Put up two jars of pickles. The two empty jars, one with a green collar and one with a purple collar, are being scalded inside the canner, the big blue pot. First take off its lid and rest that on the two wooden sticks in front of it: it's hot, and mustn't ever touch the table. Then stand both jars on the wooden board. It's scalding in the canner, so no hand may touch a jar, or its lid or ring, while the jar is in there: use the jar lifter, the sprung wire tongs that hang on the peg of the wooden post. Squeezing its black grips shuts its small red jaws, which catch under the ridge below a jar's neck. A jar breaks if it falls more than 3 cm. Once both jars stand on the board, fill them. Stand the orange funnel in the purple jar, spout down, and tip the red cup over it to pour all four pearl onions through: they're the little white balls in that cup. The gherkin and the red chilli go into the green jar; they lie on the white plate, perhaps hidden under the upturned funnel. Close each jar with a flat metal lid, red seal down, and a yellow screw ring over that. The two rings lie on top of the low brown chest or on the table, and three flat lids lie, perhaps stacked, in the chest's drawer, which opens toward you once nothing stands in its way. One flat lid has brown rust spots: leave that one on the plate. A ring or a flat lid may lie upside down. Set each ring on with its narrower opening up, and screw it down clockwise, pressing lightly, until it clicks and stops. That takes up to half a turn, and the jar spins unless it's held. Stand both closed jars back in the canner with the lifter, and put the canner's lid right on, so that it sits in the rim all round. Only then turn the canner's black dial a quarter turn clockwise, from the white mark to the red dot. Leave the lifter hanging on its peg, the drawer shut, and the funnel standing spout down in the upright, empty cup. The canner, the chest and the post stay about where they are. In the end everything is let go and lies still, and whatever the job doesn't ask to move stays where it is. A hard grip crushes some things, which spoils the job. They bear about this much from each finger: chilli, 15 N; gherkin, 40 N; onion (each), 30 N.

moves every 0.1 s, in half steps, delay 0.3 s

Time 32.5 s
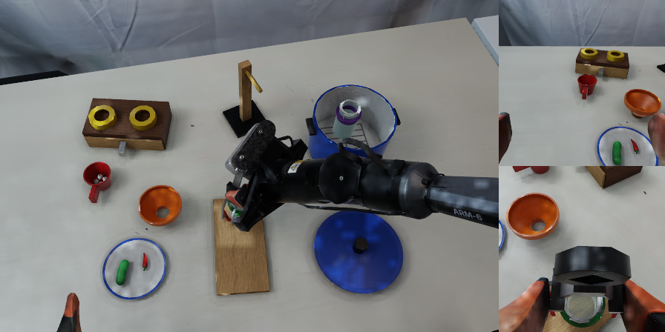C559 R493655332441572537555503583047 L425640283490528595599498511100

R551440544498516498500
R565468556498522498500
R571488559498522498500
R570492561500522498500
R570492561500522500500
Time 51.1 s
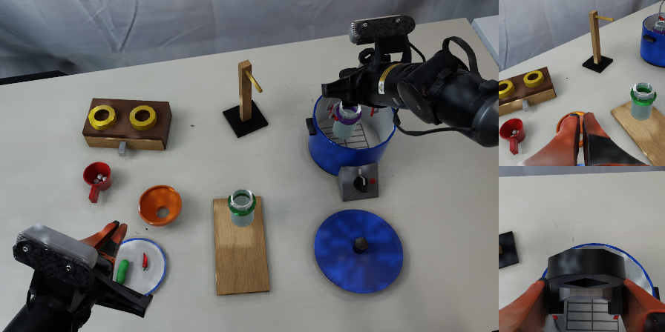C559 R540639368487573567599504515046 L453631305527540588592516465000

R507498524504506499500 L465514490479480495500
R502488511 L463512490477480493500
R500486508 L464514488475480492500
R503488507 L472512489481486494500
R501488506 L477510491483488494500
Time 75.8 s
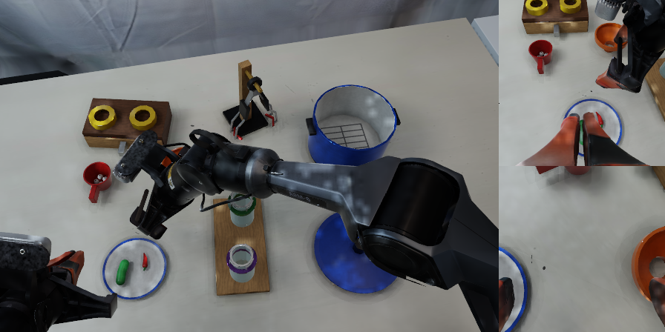C559 R459670333457588523549501587099 L438639298509566575599501487000

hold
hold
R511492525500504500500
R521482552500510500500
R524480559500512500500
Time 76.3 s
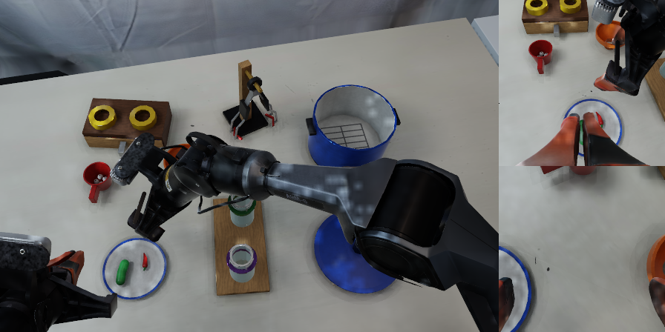C559 R459670332458588523549501587099 L438639298509566575599501487000

R528486568500514500500
R527496563500514500500
R526502557498512500500
R519504541498508500500
R515506532500506500500
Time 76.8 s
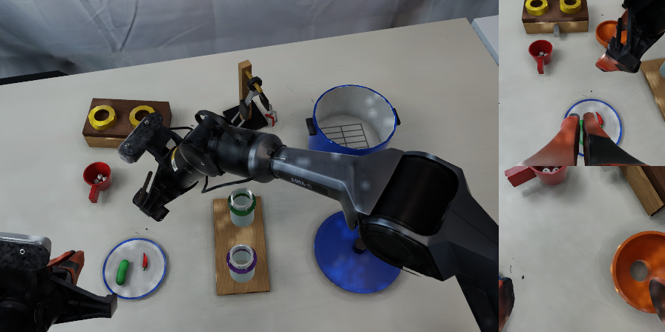C559 R462667341459587526554501584099 L438639298509566575599501487000

R512508527500506500500
R510508527
R508506526500506500500
R509506525
R509504523500506500500
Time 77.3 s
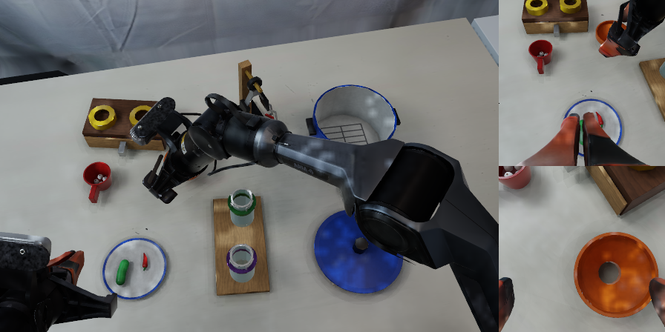C559 R465669348461588527559501581099 L438639298509566575599501487000

R511506523
R511506523
R510504519
R508502512
R505500507
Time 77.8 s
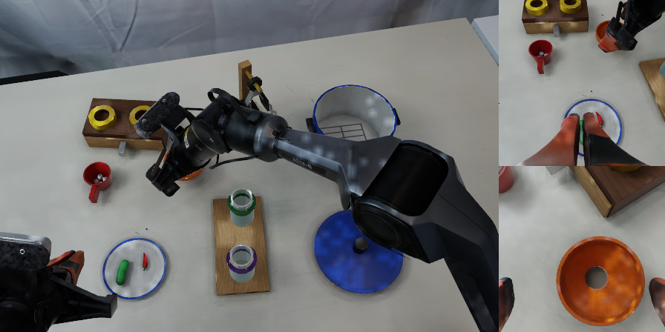C559 R466670351462588528561501579099 L438639298509566575599501487000

R503498505
R503498505
R503498505
R503498505
hold
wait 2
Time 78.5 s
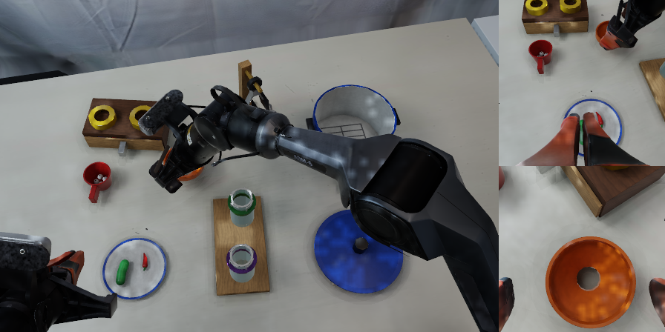C559 R467671353462588529561500579099 L438639298509566575599501487000

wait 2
R499510504500502502500
R499518506
R498524508
R498526508
R497524505
R495522503
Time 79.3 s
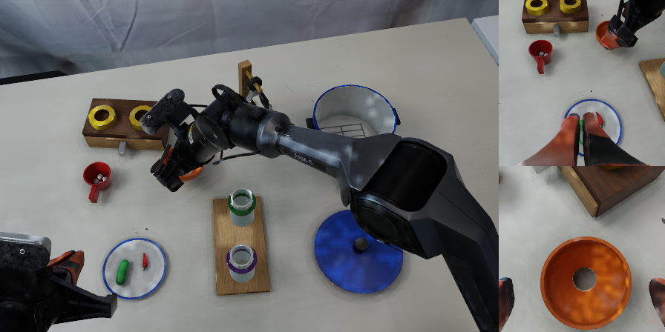C559 R467671354462588529562500579099 L438639298509566575599501487000

R495522503
R495522503
R495516503
R496510501
R496506501
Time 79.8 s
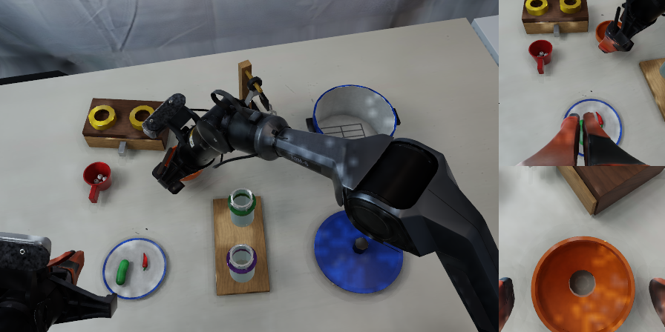C559 R467675355463588529562500579099 L438639298509566575599501487000

R496504501
R496502501
R496502501
hold
hold
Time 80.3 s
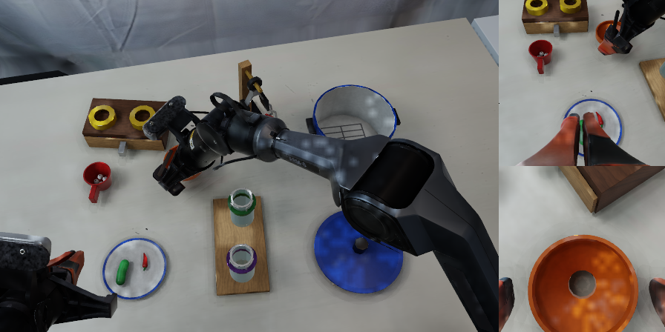C559 R467677355463588529562500579099 L438639298509566575599501487000

hold
hold
hold
R500502498500500500463
R500502498500500500463
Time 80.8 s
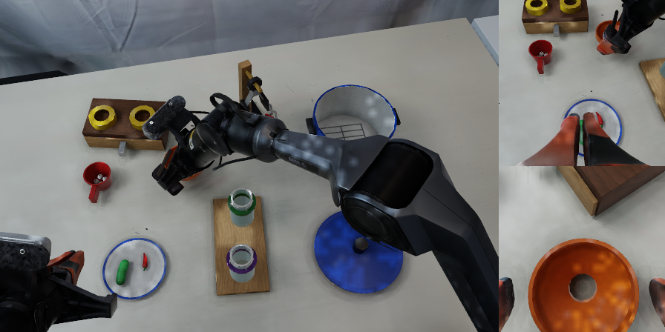C559 R466677355462588529562501578099 L438639298509566575599501487000

R500502498500500498477
R502502498498500498487
R502502498500500498487
R500502498500500498487
hold
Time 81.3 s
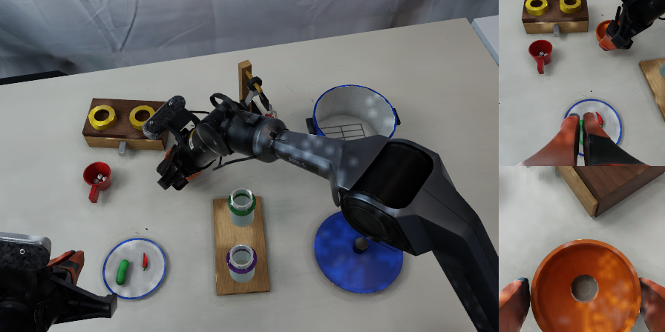C559 R466677355462587530562501578076 L438639298509566575599501487000

hold
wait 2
R502482498 L493520523502498502540
R502462498 L484538544503494507540
R502446498 L477552558504492509529
R509422488 L474556562506492510509
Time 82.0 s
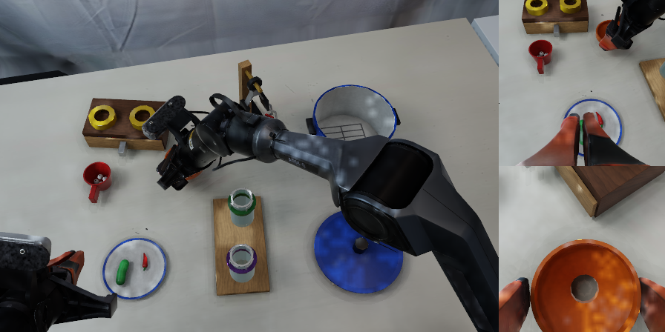C559 R466677355462588530562500578076 L438639298509566575599501487006

R513402480503498505490 L473556564506494510500
R516396473503496505490 L474554562506496508500
R530414460501494504490 L476554562507496506500
R539430445500492502490 L476556562508498502500
R543440438500492502490 L478554563510498500500
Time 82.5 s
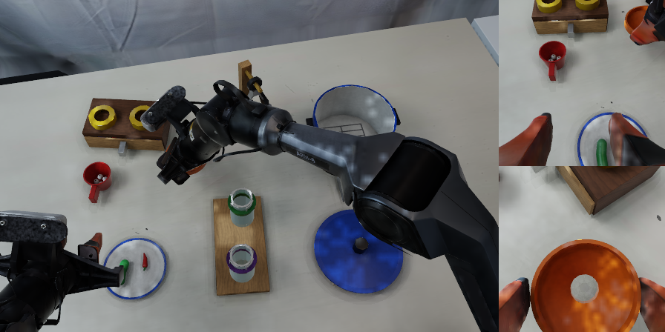C559 R469667353463588529562500578076 L434649310501566575599507492040

R544452432502492502490 L480552563511498496500
R545462428501490504490 L482548563515498495500
R545468428501490504490 L479544567518498494500
R527474455503492507490 L487524548513500495500
R525476454505494507490 L489524549516502491500
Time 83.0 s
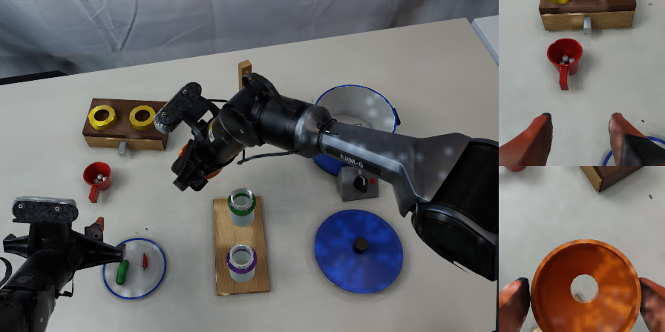C559 R478656342464589527559500581076 L429663322498565576600508495040

R530480447504492509490 L486530554519502490500
R541482436503492507490 L484542562522500486500
R527484455503494507490 L490524545517500489500
R525484452503494507490 L498506526512502494500
R531484445502492509490 L502494511507502497500
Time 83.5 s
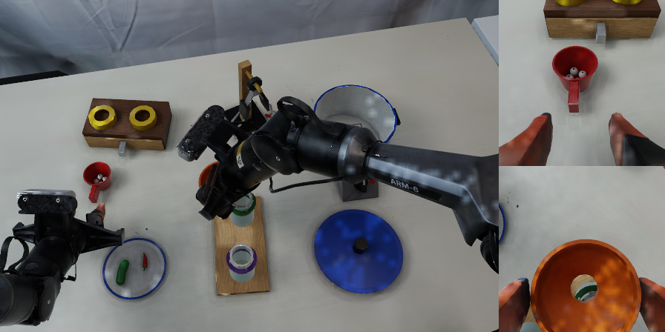C559 R487654330463589525554500584076 L425673332500558581600504497040

R540484433502492509490 L503492505
R527486453503494507490 L503494503
R527486455503494507490 L503494503
R532486448503494507490 L503494503
R538488441503492507490
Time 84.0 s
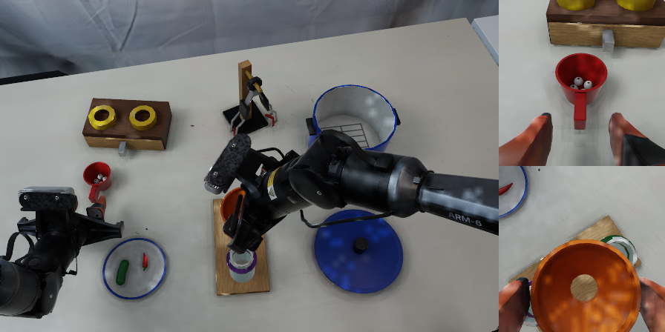C559 R496653319461589522550500587076 L423675337502554584600501497040

R527488453503494507490
R523488462503496507490
R520488468503496507490
R519488469503496507490
R516490475503496507490
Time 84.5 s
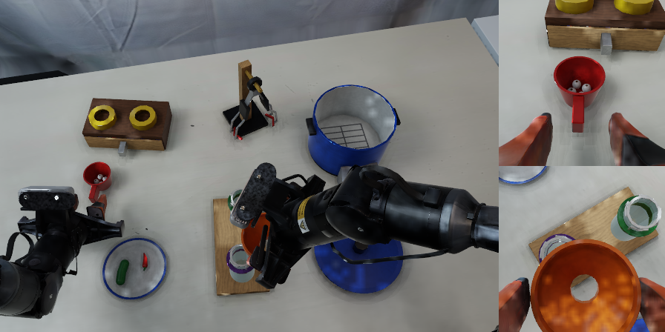C559 R503653308460589520546501589076 L424675337503553585600500497040

R511490480503498507490
R508490483503498505490
R505490487503498505490
R507490487503498505490
R509492488
